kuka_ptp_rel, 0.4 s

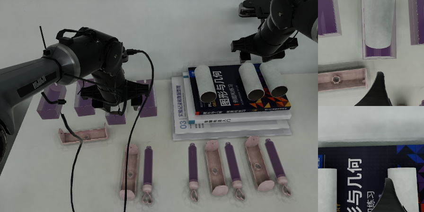R joints 13 128 -115 -6 52 14, 559 -196 138, 50 2 -87, 2 -100 -1, 50. L joints -24 116 -92 8 53 -28, 443 136 98, 30 -1 -95, 1 -100 2, 58. Camera 12 29 565, 67 3 -74, -1 -100 -4

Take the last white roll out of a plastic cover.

R: GRIP(49.8)
L: PTP_REL {A1 2.35, A2 2.42, A3 -4.86, A4 2.60, A5 -3.41, A6 0.59}
L: GRIP(59.0)
